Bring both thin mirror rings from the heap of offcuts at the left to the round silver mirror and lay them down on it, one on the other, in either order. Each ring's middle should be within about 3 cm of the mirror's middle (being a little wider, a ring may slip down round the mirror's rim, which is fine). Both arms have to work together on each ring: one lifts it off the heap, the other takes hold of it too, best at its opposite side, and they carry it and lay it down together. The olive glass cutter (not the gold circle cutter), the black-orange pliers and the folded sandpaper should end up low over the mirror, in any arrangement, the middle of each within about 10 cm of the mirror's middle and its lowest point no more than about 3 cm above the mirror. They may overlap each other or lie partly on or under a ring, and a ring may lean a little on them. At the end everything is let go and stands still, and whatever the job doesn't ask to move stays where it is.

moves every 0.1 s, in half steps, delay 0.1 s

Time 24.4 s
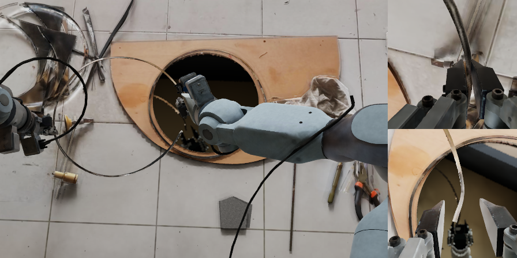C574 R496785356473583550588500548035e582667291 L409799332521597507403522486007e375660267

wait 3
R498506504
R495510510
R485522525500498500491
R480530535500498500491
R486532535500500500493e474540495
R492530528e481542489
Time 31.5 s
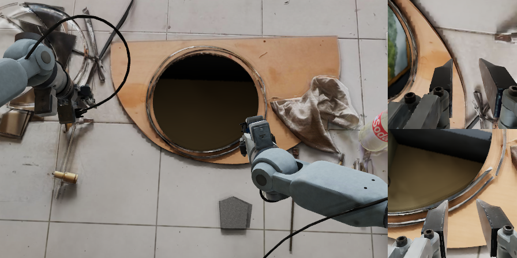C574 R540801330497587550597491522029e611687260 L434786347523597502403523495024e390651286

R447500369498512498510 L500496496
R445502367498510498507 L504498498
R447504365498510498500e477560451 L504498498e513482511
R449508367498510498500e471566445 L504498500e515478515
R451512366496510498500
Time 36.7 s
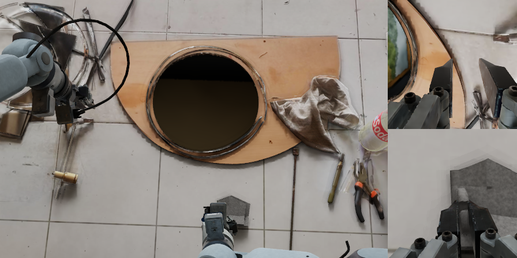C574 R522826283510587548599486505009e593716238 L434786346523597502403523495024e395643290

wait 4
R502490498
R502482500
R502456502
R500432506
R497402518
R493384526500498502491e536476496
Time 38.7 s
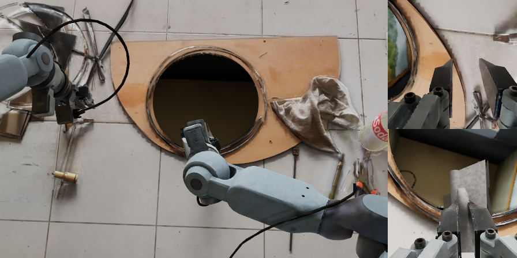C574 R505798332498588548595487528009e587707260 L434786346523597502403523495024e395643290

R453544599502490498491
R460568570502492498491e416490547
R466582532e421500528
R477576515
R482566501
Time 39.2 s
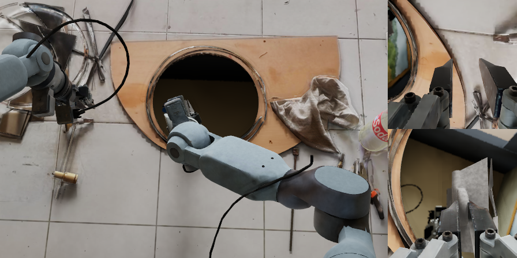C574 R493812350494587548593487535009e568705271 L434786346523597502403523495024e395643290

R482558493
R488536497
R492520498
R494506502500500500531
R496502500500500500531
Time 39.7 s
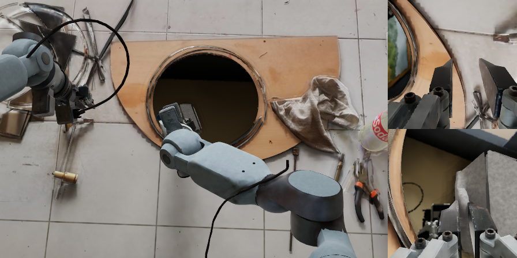C574 R490823349495587548593487534011e558708270 L434786346523597502403523495024e395643290

R498502500500500500526
R506502500500500498509
R504502500
hold
hold
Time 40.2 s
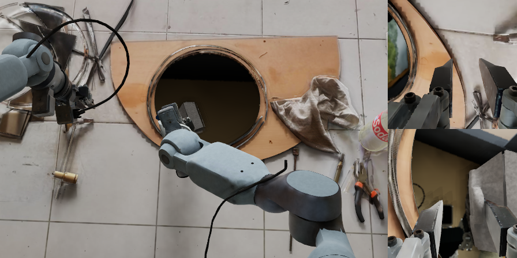C574 R489823349494587548593487535038e558708270 L434786346523597502403523495024e395643290

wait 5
R502488500
R502476502
R498448504
R490422507
R504410496502504506500
R523412485500508506500
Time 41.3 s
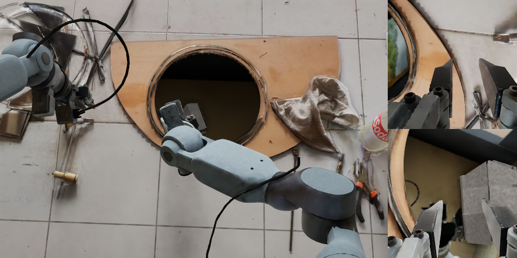C574 R493814348497588548593485533038e566706270 L434786346523597502403523495024e395643290

R556438469500512508500
R576458460501516510500
R599482445498520508500
R599488445498520508500
R597488445498522508500
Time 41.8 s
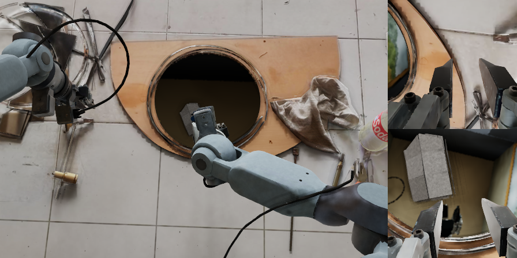C574 R516805338502588547597488520038e588704262 L434786346523597502403523495024e395643290

R601488446498522508500
R601488446500522508500
R605488448500522508500
R603490446498522508500
R603490448498522508500e566472420
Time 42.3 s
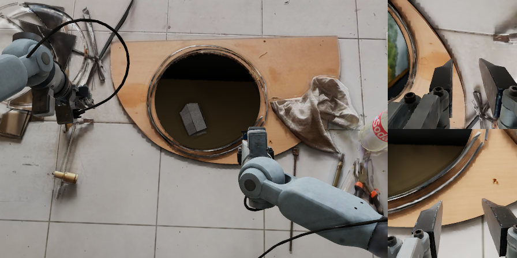C574 R543804325507589545600491501038e608699248 L434786346523597502403523495024e395643290

R603490448500522508500e560470417
R605490448500522508500
R607490450500522508500
R608490452500522506500
R606494452498522506500
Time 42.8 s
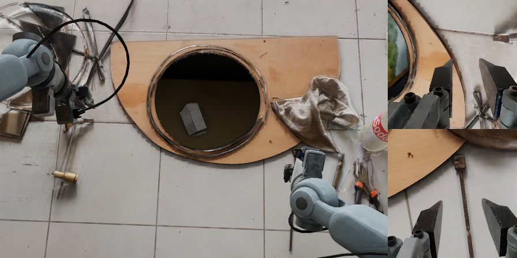C574 R576804310512591540598496480038e624688229 L434786346523597502403523495024e395643290

R604494454500522506500e535452440
R592516469502516504500e519474453
R577540476500512504500
R554552491500508502500
R542552504
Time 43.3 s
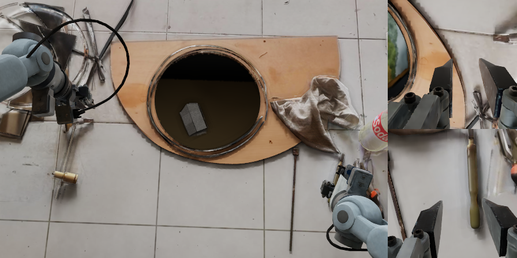C574 R598808300514592537594499467038e631680218 L434786346523597502403523495024e395643290

R515538509
R506524506
R501508510
R494500508
R490496509
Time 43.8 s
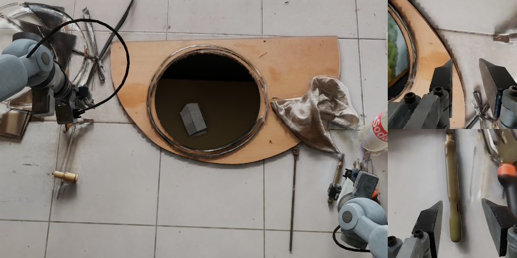C574 R605817299516592536594498465038e629683219 L434786346523597502403523495024e395643290

R490496509
R490496509
R490496509
R490496509
R492496506
R496498504
R498498504
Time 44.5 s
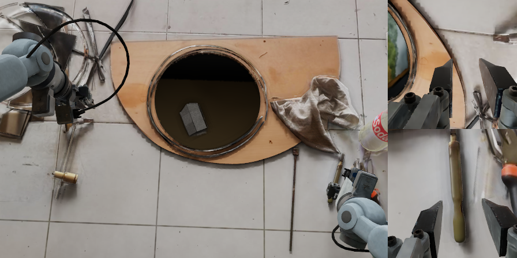C574 R604817300515592537594499465038e629684219 L434786346523597502403523495024e395643290

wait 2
R502506508
R505512514
R511528521500502500500
R515538527
R515538521
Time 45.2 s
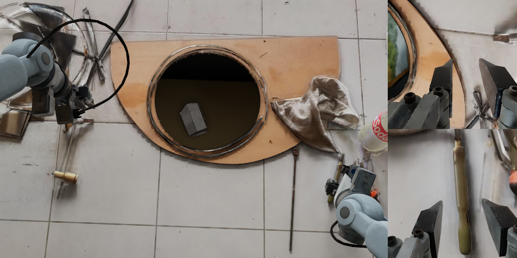C574 R604820303515591538593500464038e627686221 L434786346523597502403523495024e395643290

R517534515
R512524505
R508516502
R506508500500502500461
R504504498500502500461
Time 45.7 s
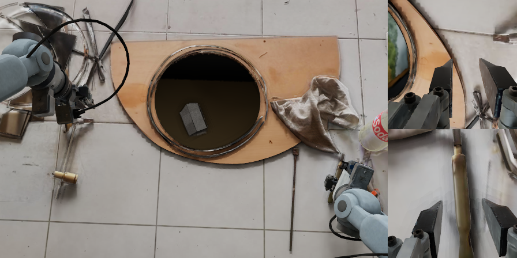C574 R606826307515591538593499464038e624691223 L434786346523597502403523495024e395643290

R504502498498500500472
R502502496498500500486
R502502498498500500486
R502502496500502500486
R502502496
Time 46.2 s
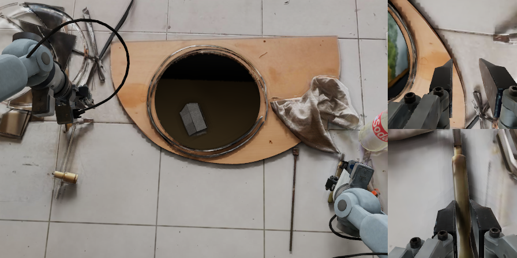C574 R606826307515591538593499464014e624691223 L434786346523597502403523495024e395643290

R502502496
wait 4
R500492498
R498484496
R492458496
R486436497
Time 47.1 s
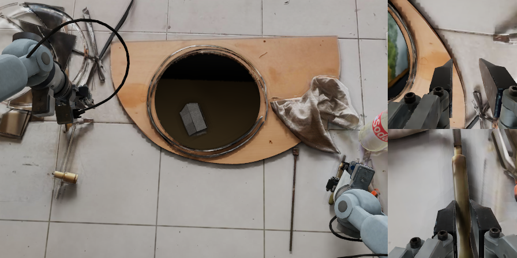C574 R606824305516592537593499463014e625690223 L434786346523597502403523495024e395643290

R464412504500496502490
R442400507500492502490
R408412533504486502490
R387432550504484502490e487520513
R365462563502480504490e466554530
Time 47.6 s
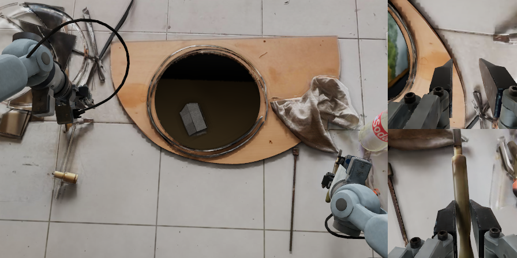C574 R595806306515592537594497467014e628683222 L434786346523597502403523495024e395643290

R364482569502478504490
R372494575502478502490
R382494580504480500490
R388496586502480500490
R389498590502478500490
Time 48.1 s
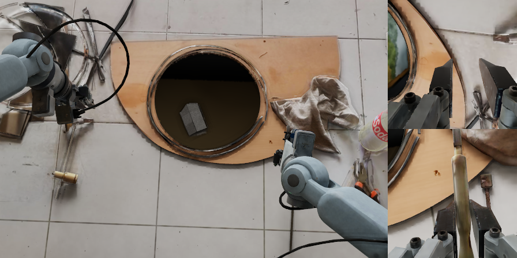C574 R562803323506592539599499486014e616697234 L434786346523597502403523495024e395643290

R397498598502480500490e424536578
R399500598502480500490
R401500601502480500490
R403500603502480498490
R409500597502480498490
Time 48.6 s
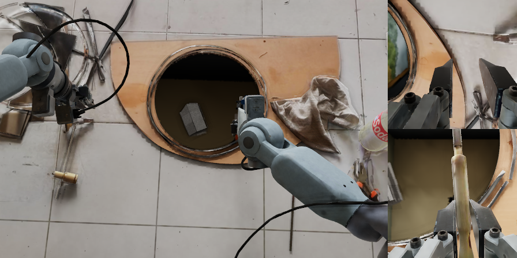C574 R534804345498592539600500505014e596705254 L434786346523597502403523495024e395643290

R415502591502482500490e421472592
R438518575502486498490e424468580
R456530568502490496490
R477558547
R492572536
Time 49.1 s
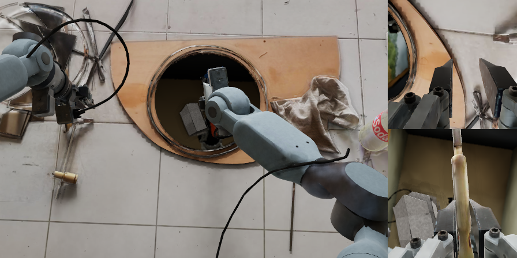C574 R514809363492592539598501518014e576702272 L434786346523597502403523495024e395643290

R509568522
R513558513
R510540507
R506526502e478494509
R506508506502500500517e494492508
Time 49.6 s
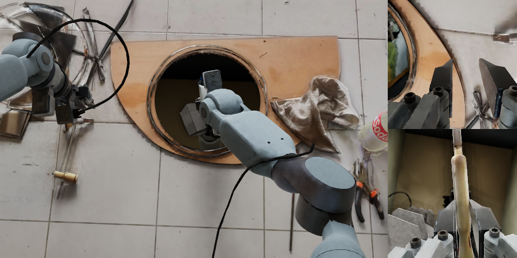C574 R512823366493592539598500518014e561703275 L434786346523597502403523495024e395643290

R510506499500498498517
R510506497500500498514
R504500502
hold
hold
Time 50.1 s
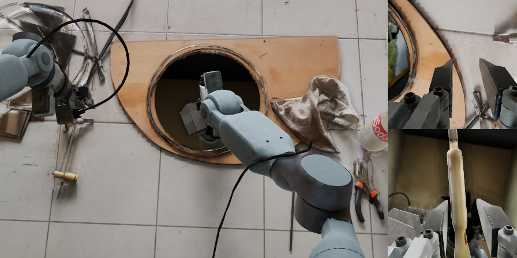C574 R513824366494592539598499518029e561703275 L434786346523597502403523495024e395643290

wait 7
R500486500
R500474502
R498448500
R496428498
R511420485
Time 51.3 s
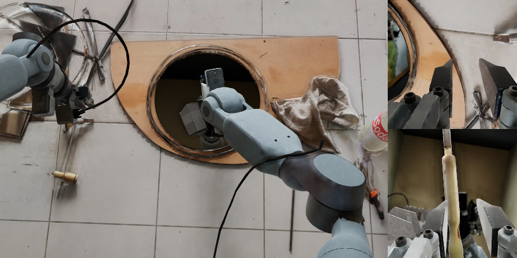C574 R515818366495592540598498517029e568701275 L434786346523597502403523495024e395643290

R527420473
R559448449498498502509e611470478
R575470434500500502509e612468466
R594488423500500500513
R594496415498500502508
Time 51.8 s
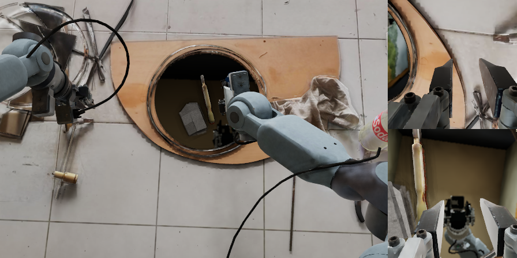C574 R531804357495591540599498516037e592695269 L434786346523597502403523495024e395643290

R593500413498500502511
R596500415500500500507
R596500415498500500511
R596500415498500502508
R600500416500500502511
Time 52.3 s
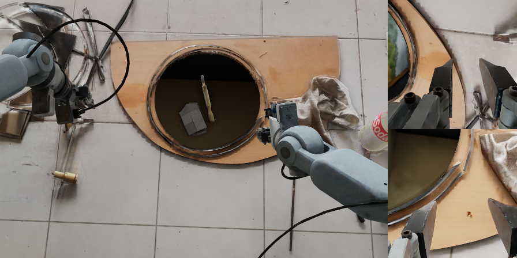C574 R555804339495592540599499515050e614688254 L434786346523597502403523495024e395643290

R602502414498502500507
R599502413498502500511
R598500417498500500508
R604502414498502500511
R604502418498502500507e534454424
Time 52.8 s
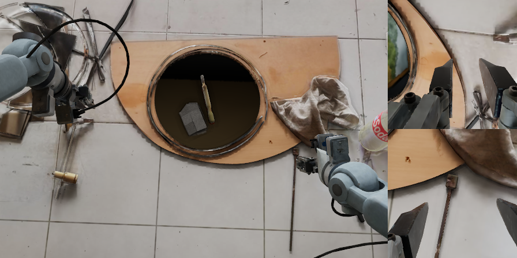C574 R584803317495591541599499514067e630674234 L434786346523597502403523495024e395643290

R606504414498502500511e528454426
R606502418498504500508
R608502420498502500514
R608506420500502500510
R601530432498502498507
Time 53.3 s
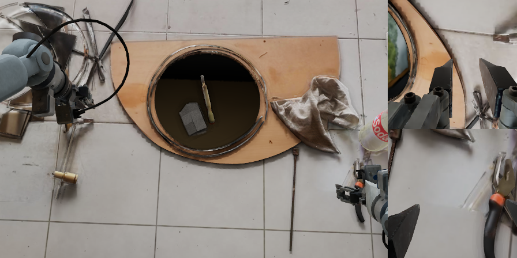C574 R607802300495591541599500513081e637662219 L434786346523597502403523495024e395643290

R585552445
R557562471
R543564482
R522548493
R520532493e494526498
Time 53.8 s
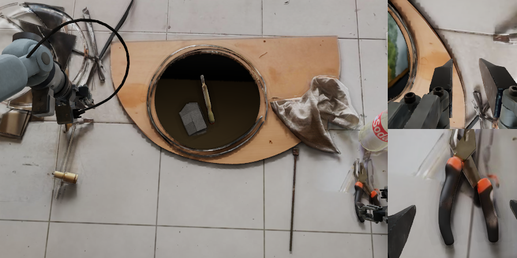C574 R625813290495591540599500512087e637664218 L434786346523597502403523495024e395643290

R512514495e496514494
R504508496
hold
R500504498
hold
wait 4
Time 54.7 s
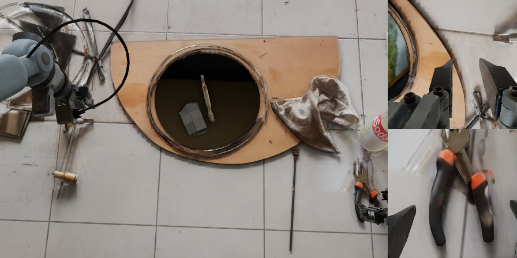C574 R627817289496592540599499512087e635668218 L434786346523597502403523495024e395643290

hold
R498508506
R499514512
R497528520
R500536528502498500500
R500534528
R505528522
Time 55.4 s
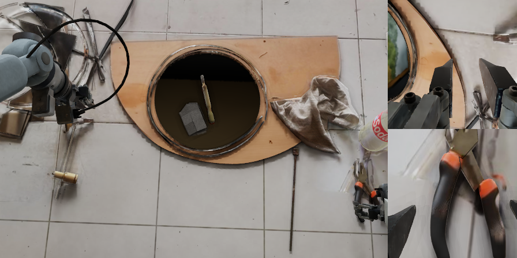C574 R625822291495592539599500513087e634673221 L434786346523597502403523495024e395643290

R507518516
R505512512
R504504508500500498460
R502498506500500498460
R502496506502498498460
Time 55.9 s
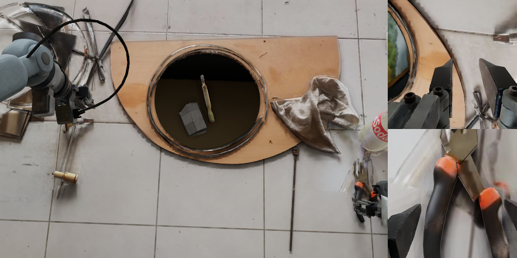C574 R626827294496592540599499512069e631677223 L434786346523597502403523495024e395643290

R496498502500498500460
R498498502500500500460
R498498502500500502460
hold
hold
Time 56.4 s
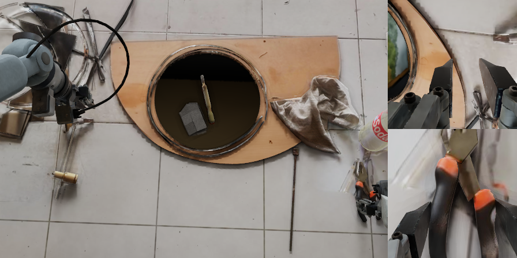C574 R626827294496592539599499513059e631677223 L434786346523597502403523495024e395643290

hold
hold
R498490502
R498480500
R498456496
R498438494
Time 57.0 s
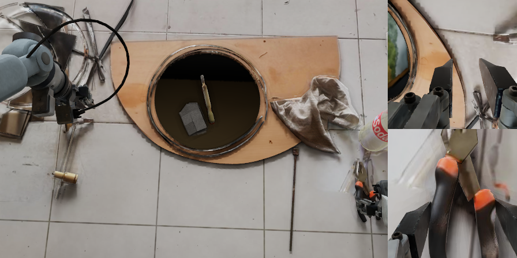C574 R625824294495592539599500513059e633675222 L434786346523597502403523495024e395643290

R478414499
R456400502
R413414517
R385434528502496502490
R358464540502494504490
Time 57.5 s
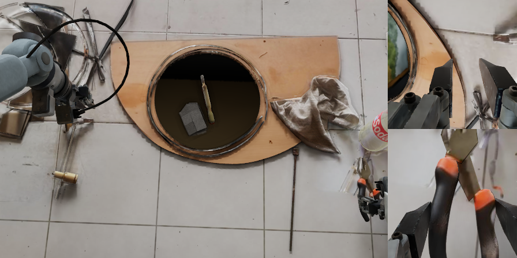C574 R617805294497592539599498512059e637662217 L434786346523597502403523495024e395643290

R358482548
R357496556e477572527
R361496564e470582532
R376498577502498502490
R384500584
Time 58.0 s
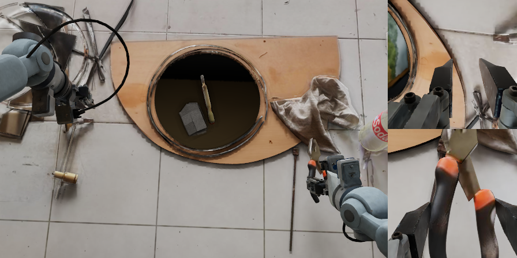C574 R587802305495592539599499514059e633673222 L434786346523597502403523495024e395643290

R397498602502498500490
R408498609
R414500613502498498490
R416502615
R418502615
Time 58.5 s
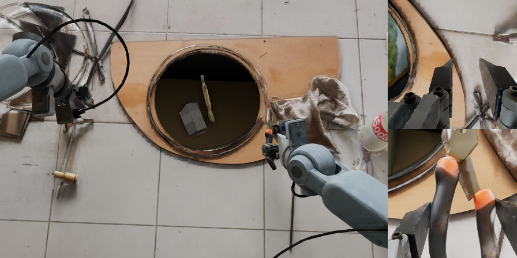C574 R556804330493592539598500517059e617692243 L434786346523597502403523495024e395643290

R418502615
R426502606502500498490e417508593
R429502600e417496591
R449518587
R458536570
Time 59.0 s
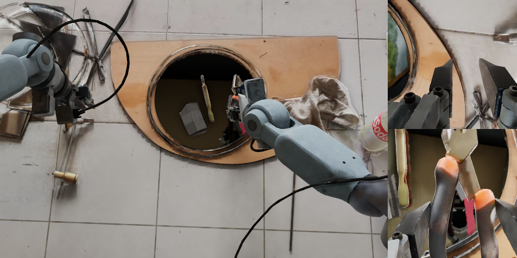C574 R534805355493592539598500518059e596698264 L434786346523597502403523495024e395643290

R482564543
R496576530e430508532
R507572518e443506523
R513560511
R513538509
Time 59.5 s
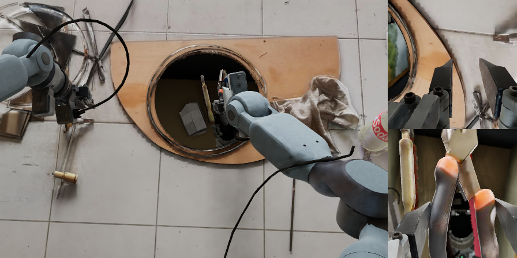C574 R528820364493592539598500518059e578700272 L434786346523597502403523495024e395643290

R510528501
R504514500500498500514
R502504500500498500513
R502500500500500500511
R504502500
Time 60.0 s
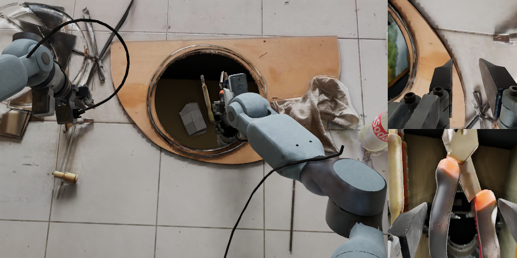C574 R528824364493592539598500518069e574701273 L434786346523597502403523495024e395643290

R504502500
R504502500
hold
hold
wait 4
R498490498
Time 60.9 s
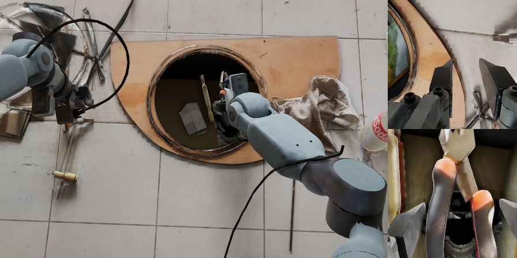C574 R529824365493592539598500518071e575701273 L434786346523597502403523495024e395643290

R498478498
R500454498
R500432500
R509410485
R516398471
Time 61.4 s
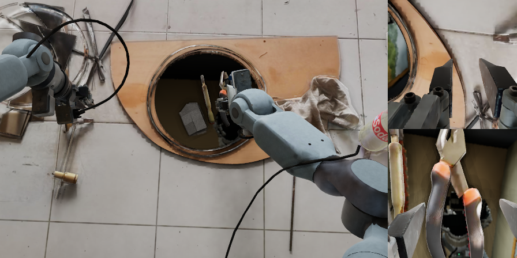C574 R531814363494592539598499517071e583698272 L434786346523597502403523495024e395643290

R539408448e607448472
R546418431e608442462
R554436427
R546444431
R533454446
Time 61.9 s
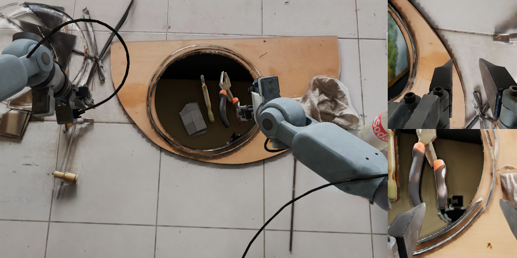C574 R544796351494592539598499517071e606688264 L434786346523597502403523495024e395643290

R530464456
R514478469e530464492
R509486477e518466503
R503492490
R500496496
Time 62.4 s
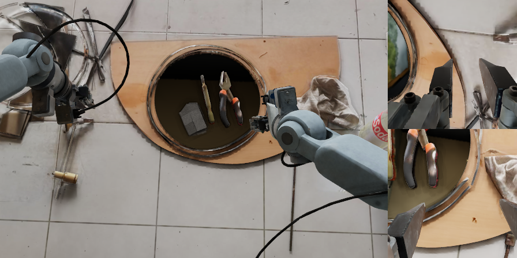C574 R551789342493592539598499518071e617680258 L434786346523597502403523495024e395643290

hold
hold
hold
hold
hold
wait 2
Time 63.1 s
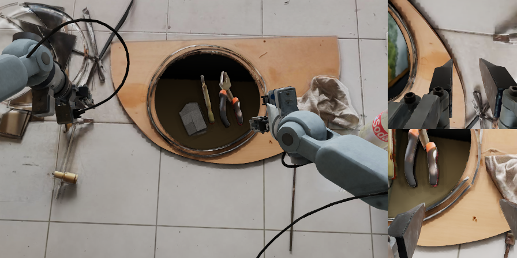C574 R551788342493592539598500518071e617679258 L434786346523597502403523495024e395643290

hold
hold
hold
hold
hold
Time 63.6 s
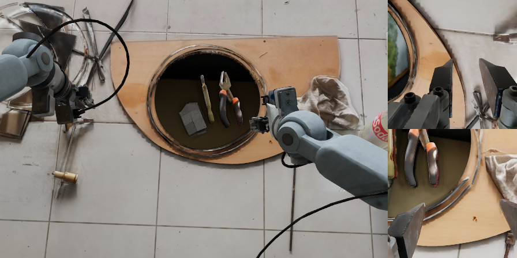C574 R551788341493592539598500518071e617679258 L434786346523597502403523495024e395643290

hold
hold
hold
hold
hold
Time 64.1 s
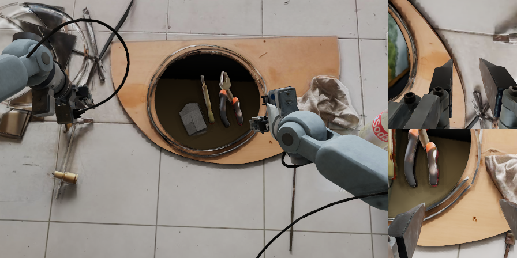C574 R551788341493592539598500518071e617679258 L434786346523597502403523495024e395643290

done
